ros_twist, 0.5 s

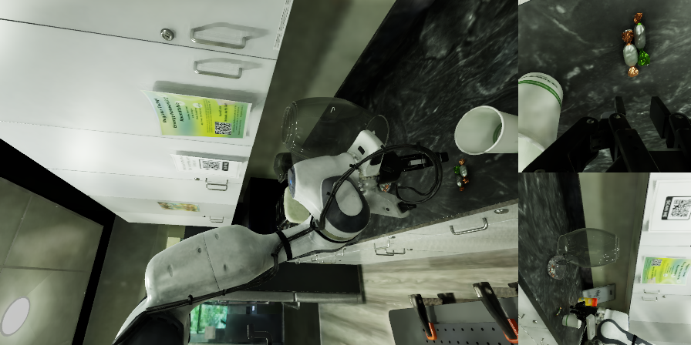R 468 -205 77, 20 -13 -97, 49 87 -1, 31. Camera 131 -597 552, 54 83 -13, 0 -16 -99

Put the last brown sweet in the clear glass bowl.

twist: {linear: {x: 0.004, y: 0.001, z: -0.030}, angular: {x: 0.01, y: 0.00, z: -0.02}}
gripper: {position: 0.032}
